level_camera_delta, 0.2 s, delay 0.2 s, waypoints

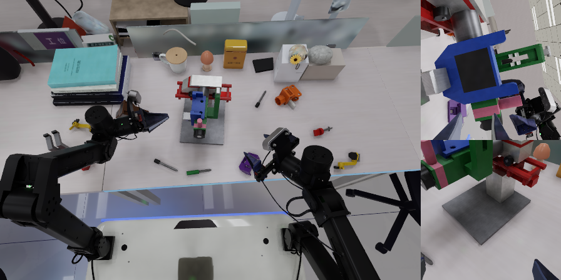R 148 605 238, -61 41 67, 75 5 66, 87. L -138 613 338, 96 2 29, 10 -96 -26, 25. Camera 793, 1 92 39, 100 -1 0

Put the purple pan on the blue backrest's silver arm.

R507543507478495472501 L488464475533489511501
